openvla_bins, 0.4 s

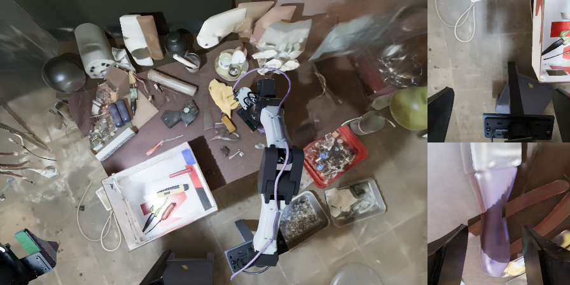R 168 -86 999, -17 -1 98, 72 -68 12, 47. L -409 252 550, -20 -28 94, 92 -38 8, 87. Camera 990, 0 -17 -99

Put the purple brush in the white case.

129 128 128 128 128 129 138 128 128 128 128 128 128 255
